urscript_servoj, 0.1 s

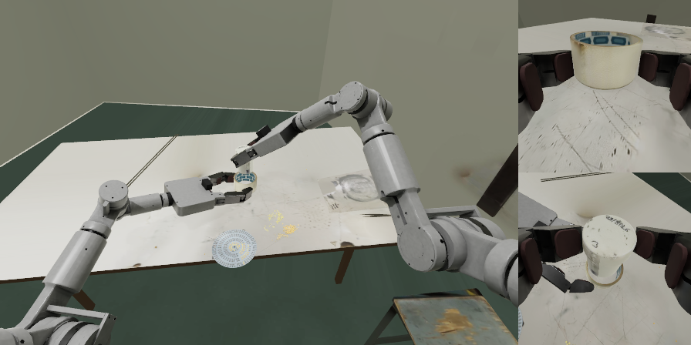R joints -32 102 90 -58 26 79 -44, 797 65 165, 47 59 -65, 80 -60 4, 46. L joints -117 -94 97 -74 -61 54 62, 795 71 24, 55 -79 -26, -82 -57 -1, 78. Torso joints 169. Base. Camera 59 2 660, 79 0 -62, 0 -100 -1
servoj([-0.5656, 1.7781, 1.5659, -1.0175, 0.4538, 1.3724, -0.7766]) # right
rq_move(138) # right
servoj([-2.0399, -1.6409, 1.6859, -1.2963, -1.0733, 0.9464, 1.0902]) # left
rq_move(59) # left
set_torso([0.169])
set_base([0.000, 0.000, 0.0000])

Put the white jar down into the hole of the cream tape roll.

servoj([-0.5760, 1.7789, 1.5631, -1.0180, 0.4534, 1.3567, -0.7808]) # right
rq_move(179) # right
rq_move(97) # left
set_base([0.000, 0.000, -0.0004])
